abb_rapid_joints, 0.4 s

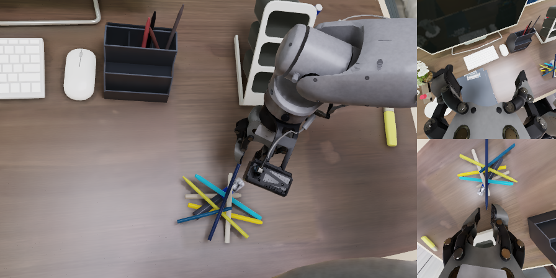R joints 15 -68 -38 -92 -77 -56 -12, 317 -65 116, -30 15 -94, 45 89 0, 23. L joints 101 -53 -145 -121 12 -32 -80, 357 450 368, 77 -29 -57, -37 -93 -3, 121. Camera 155 185 802, 27 -24 -93, -12 -97 22
T_ROB_R: MoveAbsJ [15.0,-68.2,-37.5,-91.7,-76.7,-56.5,-11.7], vmax, fine, tool0;
T_ROB_R: g_MoveTo 22.8;
T_ROB_L: MoveAbsJ [100.8,-52.7,-145.0,-120.9,11.9,-31.8,-80.1], vmax, fine, tool0;
T_ROB_L: g_MoveTo 120.6;

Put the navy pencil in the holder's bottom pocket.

T_ROB_R: MoveAbsJ [13.9,-70.4,-40.3,-90.4,-75.8,-52.9,-11.5], vmax, fine, tool0;
T_ROB_R: g_MoveTo 22.6;
